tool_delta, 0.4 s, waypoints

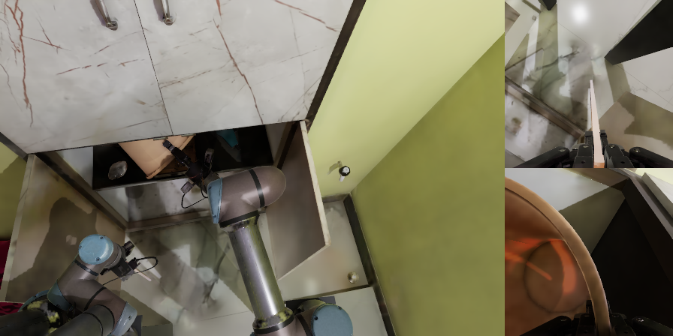R -220 1137 558, -74 -36 56, 19 -92 -35, 10. L -355 1247 176, -6 100 6, -70 0 -71, 9. Camera 2183, 6 92 39, 100 -7 0

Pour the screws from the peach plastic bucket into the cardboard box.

R501501494497499499490 L500500500500500500491
